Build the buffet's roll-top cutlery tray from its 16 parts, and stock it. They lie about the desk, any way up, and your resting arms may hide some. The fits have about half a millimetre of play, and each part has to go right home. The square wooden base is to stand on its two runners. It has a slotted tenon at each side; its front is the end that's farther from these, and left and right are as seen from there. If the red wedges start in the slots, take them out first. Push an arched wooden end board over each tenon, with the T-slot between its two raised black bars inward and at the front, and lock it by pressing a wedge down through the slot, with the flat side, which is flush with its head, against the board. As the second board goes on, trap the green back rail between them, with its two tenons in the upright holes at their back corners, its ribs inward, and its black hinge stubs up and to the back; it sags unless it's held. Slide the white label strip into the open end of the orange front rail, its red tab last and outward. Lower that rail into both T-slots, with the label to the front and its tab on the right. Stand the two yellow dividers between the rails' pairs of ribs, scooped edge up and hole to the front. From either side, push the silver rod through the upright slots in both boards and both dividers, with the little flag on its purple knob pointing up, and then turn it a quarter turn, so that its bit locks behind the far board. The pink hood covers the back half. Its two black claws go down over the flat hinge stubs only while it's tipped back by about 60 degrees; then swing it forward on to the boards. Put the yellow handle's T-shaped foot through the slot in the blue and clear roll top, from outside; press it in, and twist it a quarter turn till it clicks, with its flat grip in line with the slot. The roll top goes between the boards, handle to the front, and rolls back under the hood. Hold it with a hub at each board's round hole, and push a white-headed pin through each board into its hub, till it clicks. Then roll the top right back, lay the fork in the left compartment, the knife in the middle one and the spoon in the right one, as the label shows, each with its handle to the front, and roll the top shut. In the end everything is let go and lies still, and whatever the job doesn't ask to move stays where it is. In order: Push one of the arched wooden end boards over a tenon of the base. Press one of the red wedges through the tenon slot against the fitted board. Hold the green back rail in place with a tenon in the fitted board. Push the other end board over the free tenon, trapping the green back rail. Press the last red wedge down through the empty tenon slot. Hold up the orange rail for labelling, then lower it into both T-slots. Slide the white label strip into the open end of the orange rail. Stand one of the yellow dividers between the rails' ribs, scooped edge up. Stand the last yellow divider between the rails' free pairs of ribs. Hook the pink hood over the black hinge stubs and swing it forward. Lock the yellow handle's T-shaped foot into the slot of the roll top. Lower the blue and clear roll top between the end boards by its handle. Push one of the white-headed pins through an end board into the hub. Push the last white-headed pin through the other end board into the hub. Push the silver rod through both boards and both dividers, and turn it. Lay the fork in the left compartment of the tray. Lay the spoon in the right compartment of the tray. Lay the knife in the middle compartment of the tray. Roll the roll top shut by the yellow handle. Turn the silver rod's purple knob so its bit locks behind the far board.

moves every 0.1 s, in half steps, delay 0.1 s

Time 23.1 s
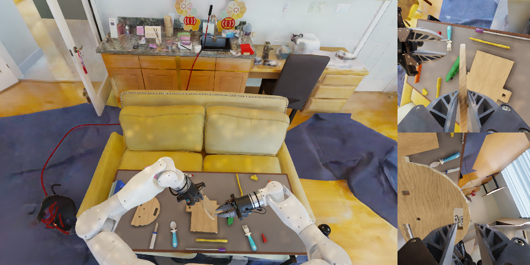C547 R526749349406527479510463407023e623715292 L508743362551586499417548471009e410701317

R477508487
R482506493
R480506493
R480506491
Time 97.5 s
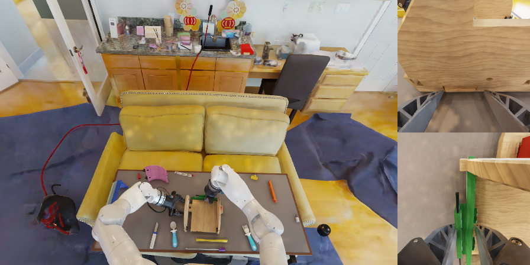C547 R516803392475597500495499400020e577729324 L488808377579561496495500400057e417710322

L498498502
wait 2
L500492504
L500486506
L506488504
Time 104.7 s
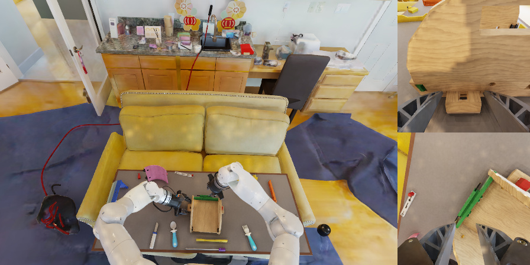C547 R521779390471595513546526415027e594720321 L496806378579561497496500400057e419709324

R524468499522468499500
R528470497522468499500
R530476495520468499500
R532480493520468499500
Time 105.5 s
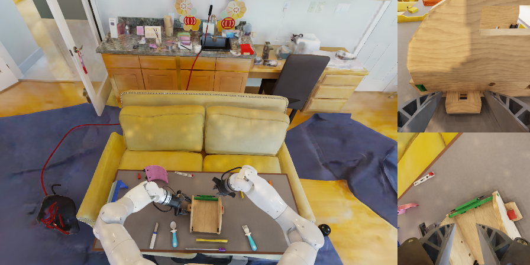C547 R529771386462590523577544454027e609717312 L496806378579561497496500400057e419709324

R518496499506492500500
R514496499508488500500
R522498499510488498500
R520498497510488500500
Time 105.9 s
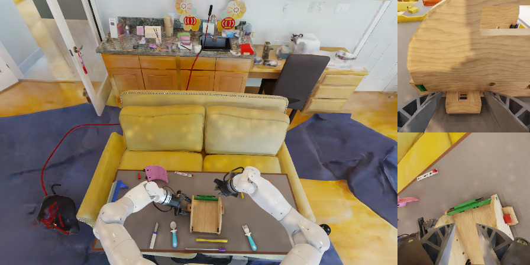C547 R531771385460589524581546464027e612716309 L496806378579561497496500400057e419709324

R518498497508490500500
R514498501504496500500
R508496504
R508498506
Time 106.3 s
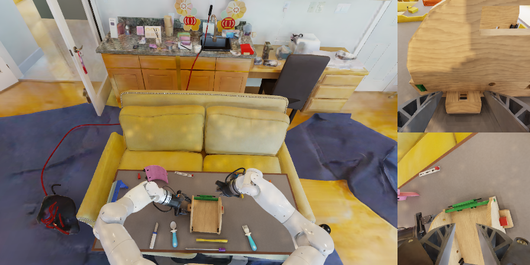C547 R533770384459588525583547471027e614715307 L496806378579561497496500400057e419709324

R508498506
R508498506
R506498506
R506498504
R506498504
R504498504
R504500504
R504500504
R504498502
R504498502
R504500502
R504500504
R504500504
R504498504
R504498502
R504498502
R516498497510486500500
R530500491518472499500
R538504488520470499500
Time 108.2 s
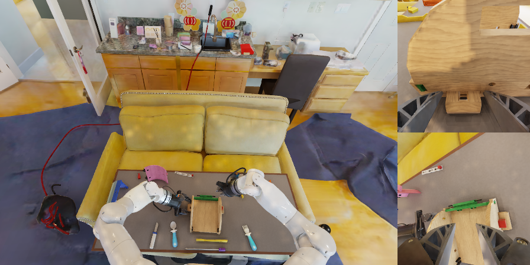C547 R535770383457586526585549480027e616715304 L496806378579561497496500400057e419709324

R533506486520468499500
R533510486520468499500
R533512486520468499500
R531518487520468499500
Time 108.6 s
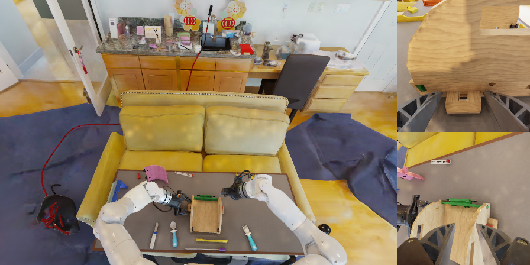C547 R541772380450583527587549509027e621714296 L496806378579561497496500400057e419709324

R528520489518468499500
R526526491518468499500
R526526493520470499500e513484483
R524532491518470499500e514474489
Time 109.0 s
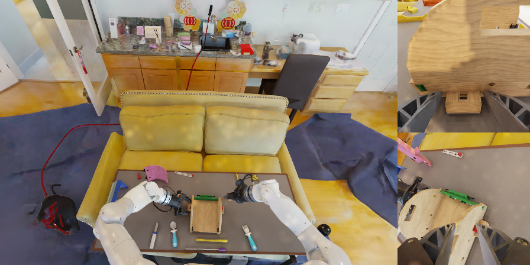C547 R545776378443579525581546537027e623716291 L496806378579561497496500400057e419709324

R522532493520468497500
R518534495520468497500
R518534497518466497500
R516534497518466497500
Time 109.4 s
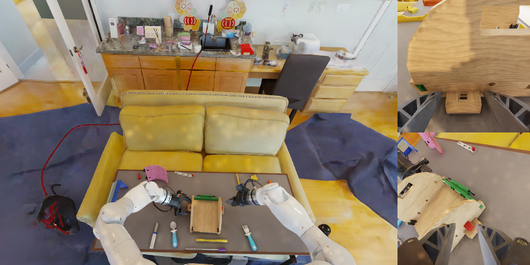C547 R548782376438575522569538562027e625713290 L496806378579561497496500400057e419709324

R510534500520468499500
R508536500520468499500
R510536500518468497500
R508534500518468497500
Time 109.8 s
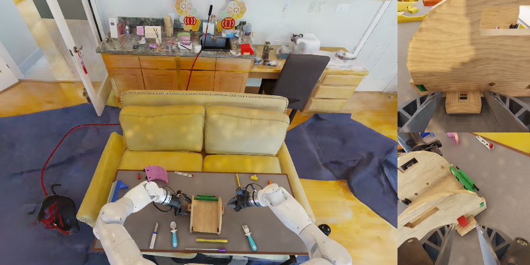C547 R549789375433573517551527582027e623713293 L496806378579561497496500400057e419709324

R508534500520468499500
R508536500520466499500
R508536500520466497500
R504534502520468497500
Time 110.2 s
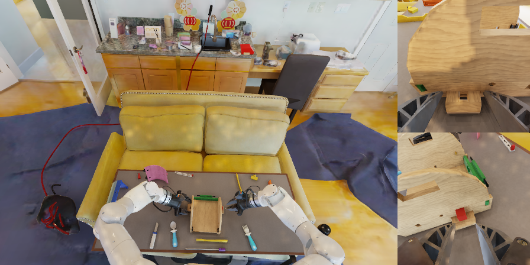C547 R549796375430571510528514595027e620716297 L496806378579561497496500400057e419709324

R504534500518468497500
R496530500512478497500
R492524504506490500500
R490518502504494500500
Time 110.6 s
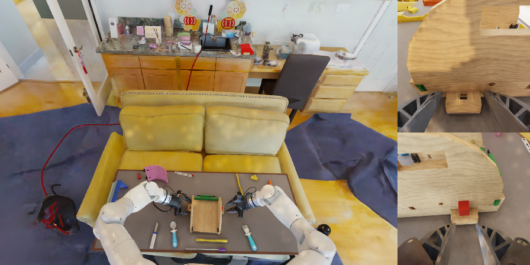C547 R548802375429571504510503599027e617718301 L496806378579561497496500400057e419709324

R494518500
R492514500502496500500
R492514500504496500500
R494514498
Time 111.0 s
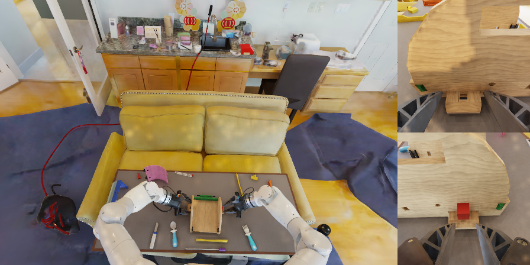C547 R546805375429570504506501600027e615720303 L496806378579561497496500400057e419709324

R494514498502496498500
R496508500
R496506498
R498504496
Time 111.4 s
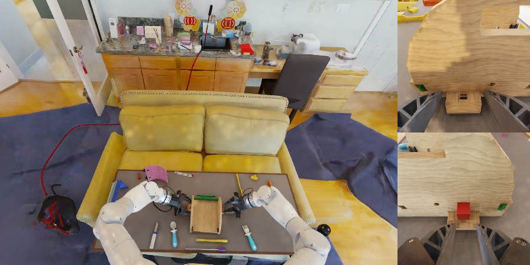C547 R545806375429571503505500600025e614720304 L496806378579561497496500400057e419709324

R498504496
R498504496
R498504496
R498504496
R498504496
R498504496
R498504496
R498504496
R498504496
R498504496
R498504496
R498504496 L492504498
R498504496 L486506499
R498504496 L484508499
R498504496 L492508500
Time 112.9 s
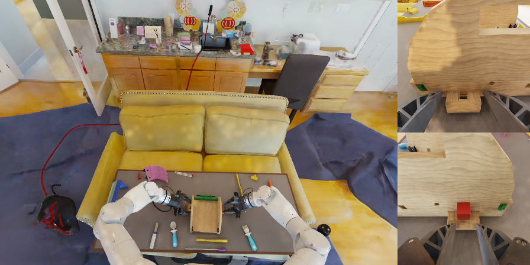C547 R545806375429571503505500600025e614720304 L496806378579561497495501400057e419709324

R498504496 L502506500
R498504496 L504504498
R498504496 L506504496
R498504496 L508504498
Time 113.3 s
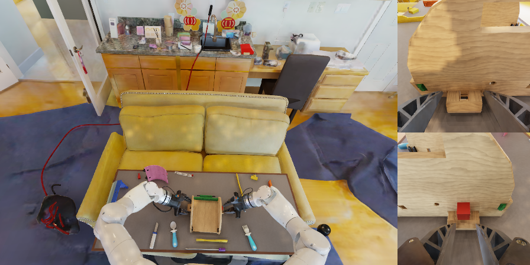C547 R545806375429571503505500600025e614720304 L496806378579561497496501400057e419709324

R498504496 L506504498
R498504496 L506502496
R498504496 L506502496
R498504496 L506502496
R498504496 L506502496
R498504496 L506502496
R498504496 L506502496
R498504496 L506502496
R498504496 L506502496
R498504496 L506502496
R498504496 L506502496
R498504496 L506502496
R498504496 L506502496
R498504496 L506502496
R498504496 L506502496
R498504496 L506502496
R498504496 L506502496
R498504496 L506502496
R508498496 L496498496
R520492495 L486494497
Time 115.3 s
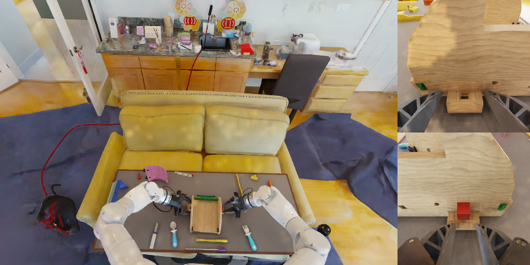C547 R545806375429571503505500600025e614720303 L496807378579561497496501400057e419709324

R542480496 L464488498
R556468501 L444484503
R558456505502506502500 L431488519496486506485
R552448506502510502500 L427492533494472508485
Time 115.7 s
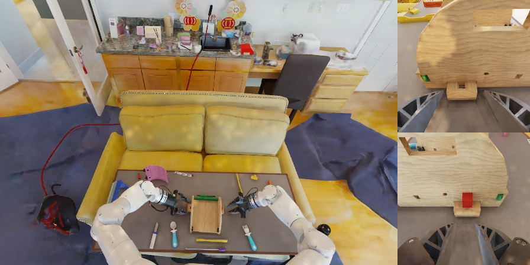C547 R553802374429571503505501600025e617718301 L490804378579561497497500400054e416708322

R536460502502508502500 L447498524496478506492
R534458502502508502500 L453500518496482506500
R544450500502510502500 L449498522494478506500
R552442504502512502500 L437496527494474508500
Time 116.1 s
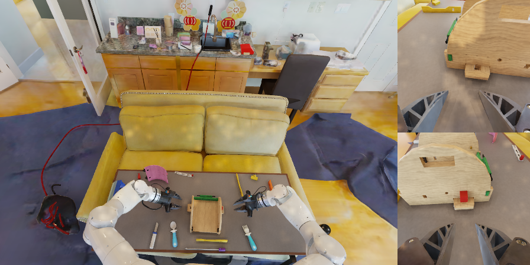C547 R561794374428569508511501599025e622713296 L479802384576564508513497401043e411705318

R550442502502512504500 L439496525494474508500e473494471
R550442502502512504500 L441496525494474508500e475498471
R554442502502514502500 L441496527494474506500
R530462503502508502500 L463498514496484504500
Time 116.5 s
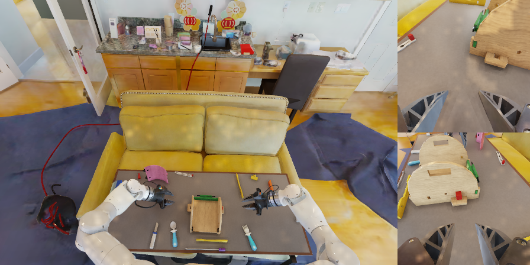C547 R571782374428568515520501598025e627708289 L468801390570569519531495405043e407703313

R530464501502506502500 L461498516498484504500
R540454500502510502500 L451496522496478506500
R556440503502514502500 L437496529494474508500
R532462501502506502500 L463496516496486504500
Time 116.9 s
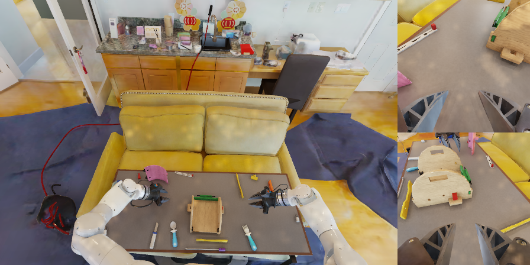C547 R579774374428566520527501596025e629704283 L459800394564572527544494411043e404702310

R532464503502506502500 L463496516498484504500
R542454500502510502500 L447496522496476506500
R558440503504514502500 L437494527494474506500
R532462501502508502500 L463496516496486504500
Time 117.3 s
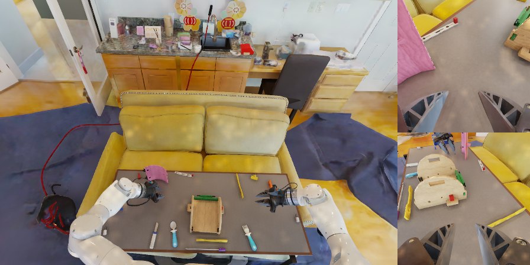C547 R586766373428565525533501594025e631701279 L451799399558574533556493418043e403701309

R512486501 L455498520496482506500
L437496527494472508500
L439494527496474508500
L439494527496476506500
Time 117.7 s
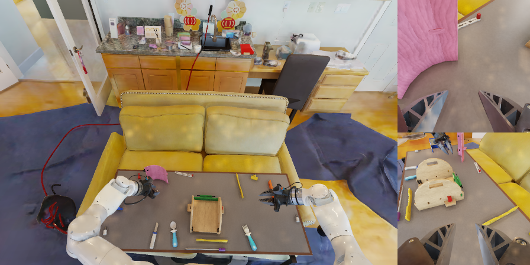C547 R589763373428564527535500594025e631700277 L442798404549578539568493427043e402700308

L433494529494472506500
L437494529496474508500e498506494
L441492527496476508500e500508496
L433494529494472508500
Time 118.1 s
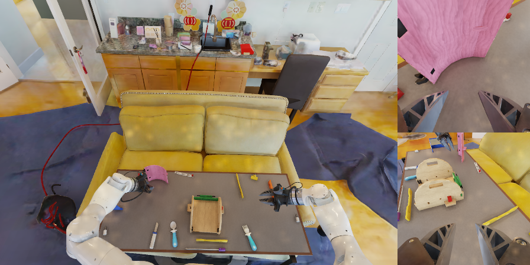C547 R589763373428564527535500594025e631700277 L431797410538581545580495441043e402700307

L437496525494474506500
L443496527494476506500
L441496529494474506500
L447496526496476506500
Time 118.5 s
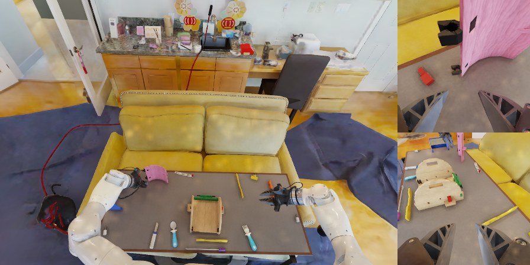C547 R589762373428564527535500594025e631700277 L419796415526584547590496457043e403700309

L465498514498486504500
L475506513498490504500
L475514515496490504500
L479516513496492502500
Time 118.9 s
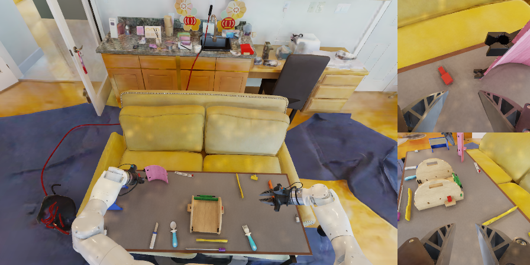C547 R589762373428564527535500594025e631700277 L413795420518585549594499467043e405701312

L478514509498494502500
L480512507498494502500
L484510507498494502500
L486510505
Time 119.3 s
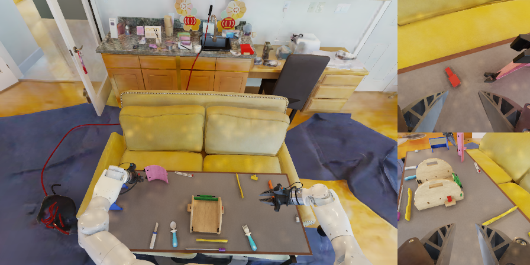C547 R589762373428564527535500594025e631700277 L410797423516586549596499470043e408702315

L484510505498496502500
L484510505498494502500
L490508500
L492506496
